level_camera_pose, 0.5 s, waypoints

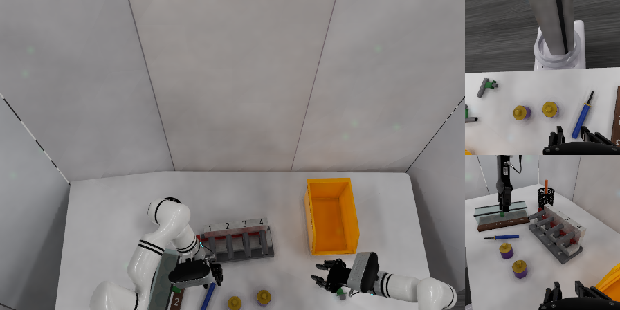R 240 1209 292, -64 70 31, 44 0 90, 30. L -55 1211 266, 28 93 -26, -96 26 -10, 28. Camera 1359, 0 88 48, 100 0 0
R560802323436570531544500590030 L486803317528593474404526490028

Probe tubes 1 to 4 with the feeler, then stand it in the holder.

L485817317509599489403511520027
